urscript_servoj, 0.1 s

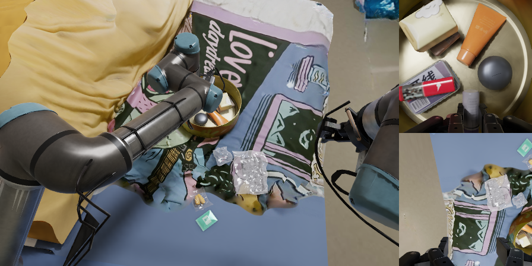R joints 68 -107 99 -101 -85 -13, 471 -328 388, 32 -4 -95, 14 99 1, 68. L joints 63 -41 61 -110 -90 -110, 766 71 30, 0 0 -100, -99 11 0, 23. Camera 140 -76 914, 49 9 -86, 18 -98 0
servoj([1.1918, -1.8607, 1.7282, -1.7561, -1.4895, -0.2291]) # right
rq_move(56) # right
servoj([1.1063, -0.7176, 1.0645, -1.9227, -1.5712, -1.9259]) # left
rq_move(188) # left

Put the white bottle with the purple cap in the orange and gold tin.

rq_move(55) # right
servoj([1.1080, -0.7088, 1.0812, -1.9479, -1.5710, -1.9437]) # left
rq_move(255) # left
